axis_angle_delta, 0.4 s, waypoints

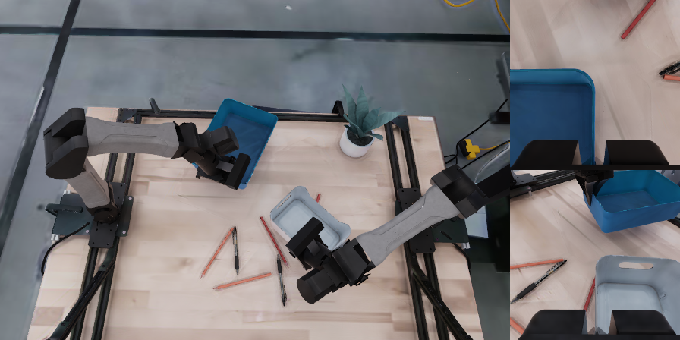R -97 -80 114, 61 55 -57, 71 -70 10, 1. L 106 146 90, -1 -34 -94, -91 38 -13, 2. Camera -309 47 1031, 42 -2 -91, 1 -100 3

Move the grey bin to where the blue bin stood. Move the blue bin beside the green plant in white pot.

right position: -0.1 0.0 1.9; rotation: -0.37 -0.34 0.86 1.4; gripper: 0.0
left position: -0.1 -0.2 0.9; rotation: -0.11 0.35 -0.93 1.6; gripper: 0.0
